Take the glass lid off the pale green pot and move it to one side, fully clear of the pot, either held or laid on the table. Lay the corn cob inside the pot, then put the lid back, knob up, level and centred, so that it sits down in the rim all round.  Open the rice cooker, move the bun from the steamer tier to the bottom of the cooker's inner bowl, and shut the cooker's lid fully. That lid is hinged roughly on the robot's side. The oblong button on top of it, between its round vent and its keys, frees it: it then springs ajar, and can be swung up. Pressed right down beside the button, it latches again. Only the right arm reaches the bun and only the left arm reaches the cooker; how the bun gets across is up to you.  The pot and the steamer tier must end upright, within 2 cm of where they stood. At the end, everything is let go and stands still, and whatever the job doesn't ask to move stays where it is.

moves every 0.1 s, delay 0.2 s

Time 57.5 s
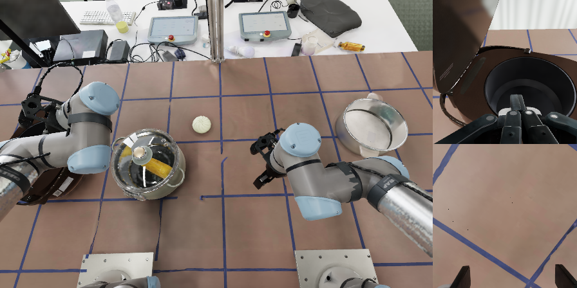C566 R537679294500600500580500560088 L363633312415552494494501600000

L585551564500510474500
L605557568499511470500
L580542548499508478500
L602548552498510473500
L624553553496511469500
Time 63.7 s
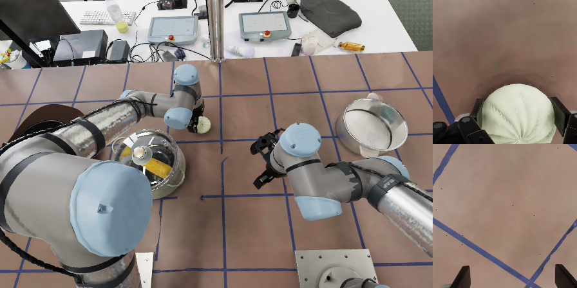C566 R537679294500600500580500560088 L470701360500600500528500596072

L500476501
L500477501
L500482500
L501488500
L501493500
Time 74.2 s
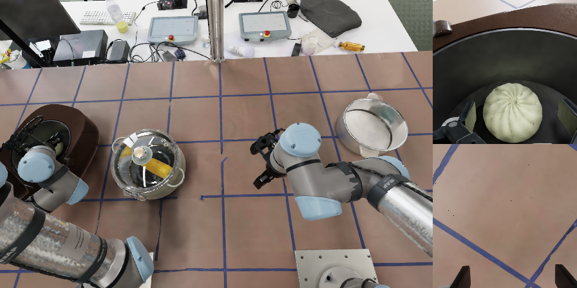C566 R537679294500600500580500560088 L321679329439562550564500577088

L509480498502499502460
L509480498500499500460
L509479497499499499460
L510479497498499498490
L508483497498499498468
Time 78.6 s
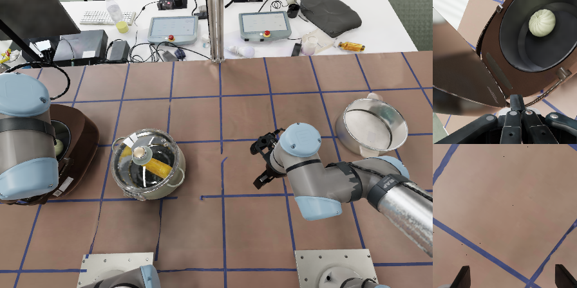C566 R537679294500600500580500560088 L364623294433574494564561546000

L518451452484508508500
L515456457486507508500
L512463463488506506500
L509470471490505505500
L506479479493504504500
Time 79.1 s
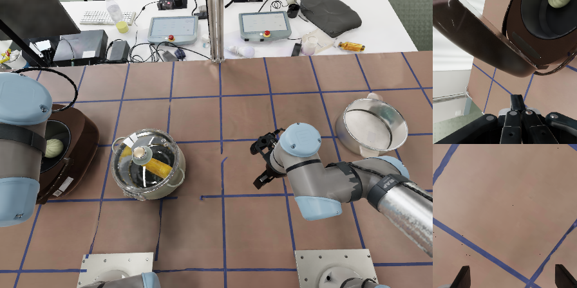C566 R537679294500600500580500560088 L370607279426566487561574529000

L504486487496503503500
L502492492498502502500
L501496496
L500498498
hold
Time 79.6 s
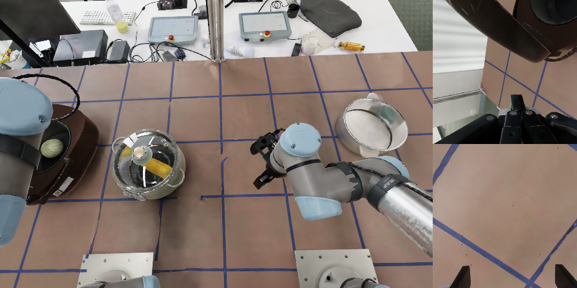C566 R537679294500600500580500560088 L372601273423562486559578521000

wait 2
L500501500499500499500
L498502501499500497500
L494503502498501494500
L490504503497501491500
L485505505496503488500
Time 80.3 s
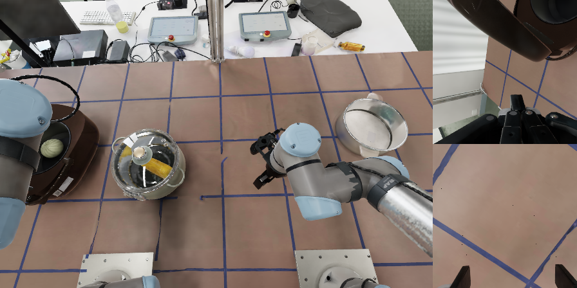C566 R537679294500600500580500560088 L372601272423562486559578520000

L481505506496504485500
L477505509496507483500
L473503511497509482500
L470501513498512482500
L466497515499514483500
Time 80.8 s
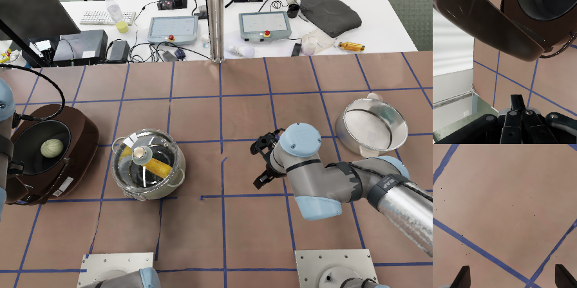C566 R537679294500600500580500560088 L367603274432571485570570514000

L463494517501516485500
L461490518502517487500
L460487517503518490500
L460484516504518493500
L462482514504517495500
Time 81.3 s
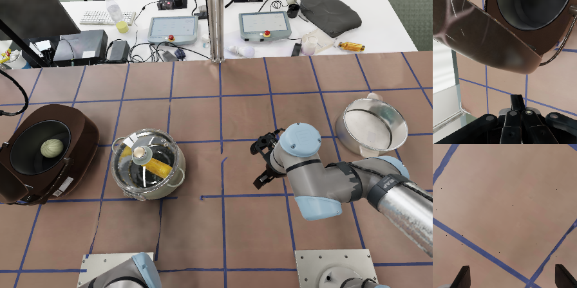C566 R537679294500600500580500560088 L359603278443582492582558504000

L466482512504515498500
L471484509504513499500
L478487507503510500500
L485491504502506500500
L491494503501503500500
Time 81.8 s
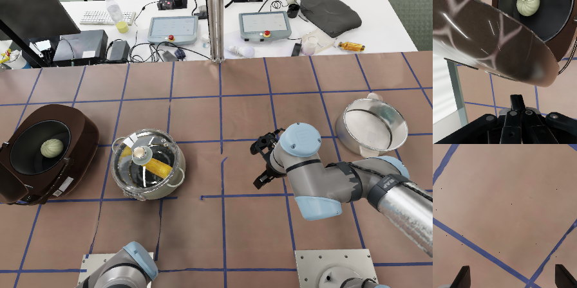C566 R537679294500600500580500560088 L347598282448585505585552490000

L495496502
L498497501
L499498501
hold
hold
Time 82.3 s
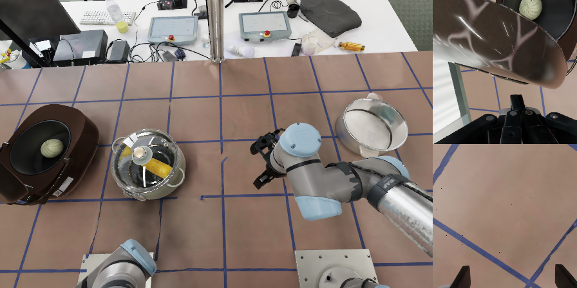C566 R537679294500600500580500560088 L344597283448585508584552487000

L499507509501501498500
L497527531504504493500
L496556562507507485500
L498587593511510476500
L499578581510509479500
L505595594512510474500
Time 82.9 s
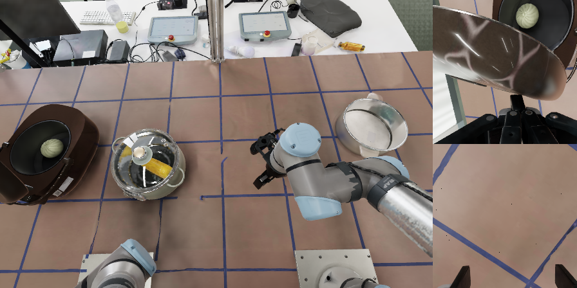C566 R537679294500600500580500560088 L343602290453588512587548486000

L513606598514510471500
L512586578511508476500
L518591578512508474500
L521584569511507476500
L520571556509506479500
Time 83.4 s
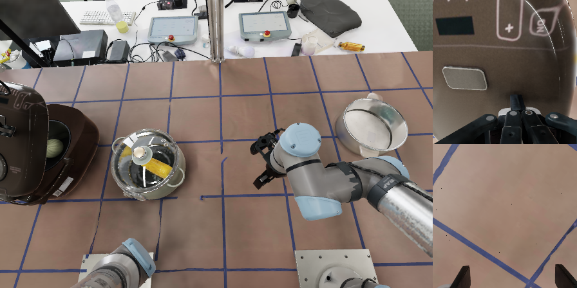C566 R537679294500600500580500560088 L345629318480594527595526482000

L516551539507504485500
L511532523504502490500
L506518512502501495500
L504510505
L502506502
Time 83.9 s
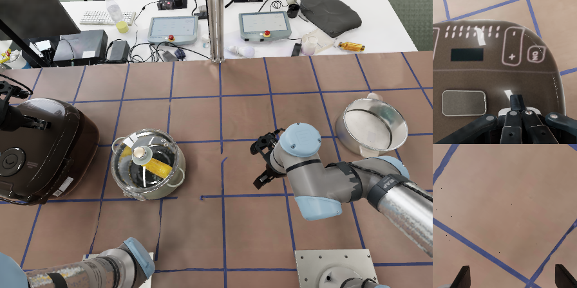C566 R537679294500600500580500560088 L349648333499593536597509478000

L502504500
L501502500
L501501499
hold
L501503499
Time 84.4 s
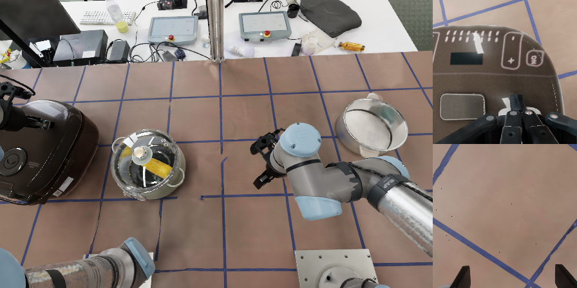C566 R537679294500600500580500560088 L350649334501593536597508478000

L500506499
L500507500
L499508500
L499507500
L499507500
L499506500
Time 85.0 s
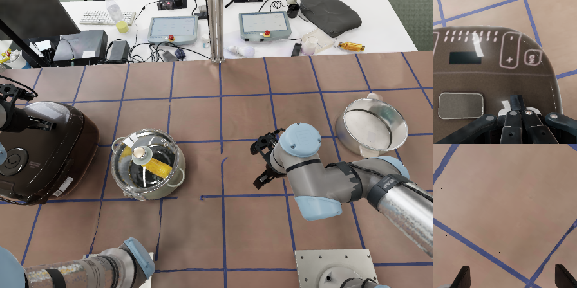C566 R537679294500600500580500560088 L350651334501593536597508478000

L499506500
L499505500
L499503500
L499496500500500500527
L499490499500500500527
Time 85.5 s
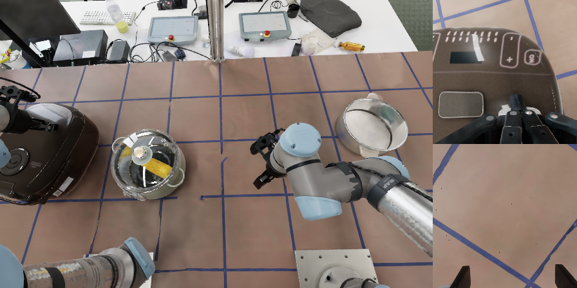C566 R537679294500600500580500560088 L350653334501593536597508478000

L499484499500500500527
L499478500500500500527
L498473501500500500516
L498472501
L498472501
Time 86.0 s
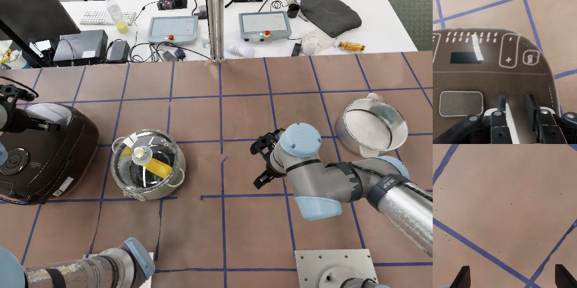C566 R537679294500600500580500560088 L350651334501593536597507477027

L498474501
L498474501501500501540
L498474500501500501540
L498473500501500501540
L498472500501500501540
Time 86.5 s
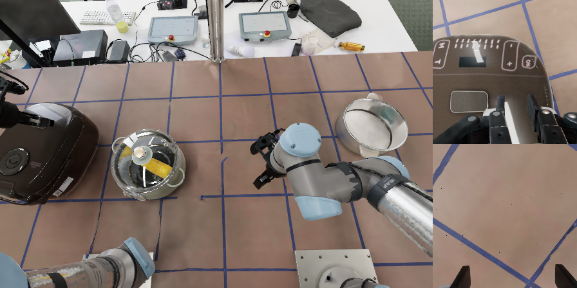C566 R537679294500600500580500560088 L350645334502593536597507477028

L498472500501500501540
L499472501500500500536
L499472501500500500522
L499474501500500500521
L499480501501500501512
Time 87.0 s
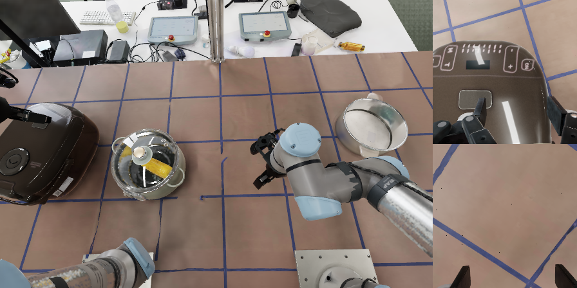C566 R537679294500600500580500560088 L350637334501593536597507477072

L499486500
L499491500
L499494500
L499495500
L498496501
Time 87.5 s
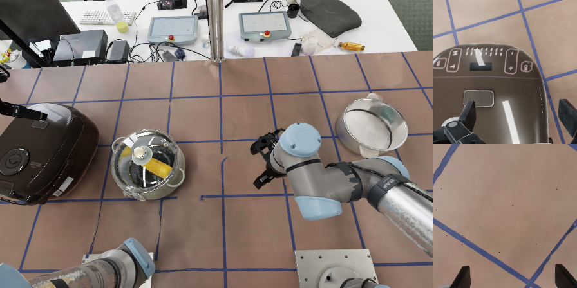C566 R537679294500600500580500560088 L350632334501593536597507477088

L498496501
L498497501
L499498500
hold
hold
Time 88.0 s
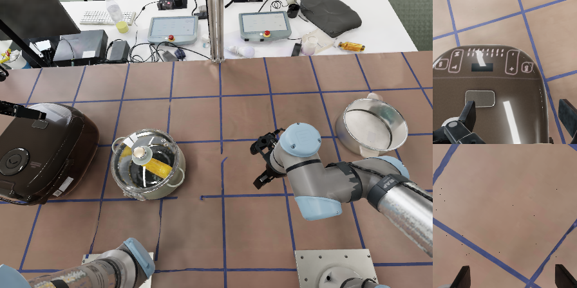C566 R537679294500600500580500560088 L350631334501593537597508478088

hold
hold
hold
hold
hold
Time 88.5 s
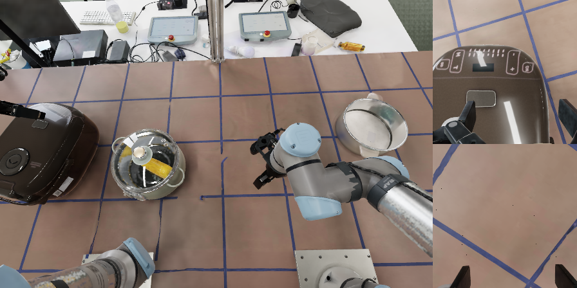C566 R537679294500600500580500560088 L350631334501593537597508478088

hold
hold
hold
hold
hold
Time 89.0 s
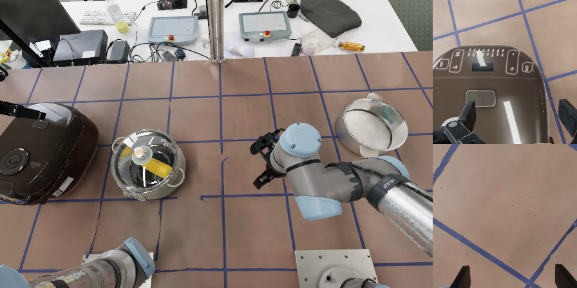C566 R537679294500600500580500560088 L350631334501593537597508478088

hold
hold
hold
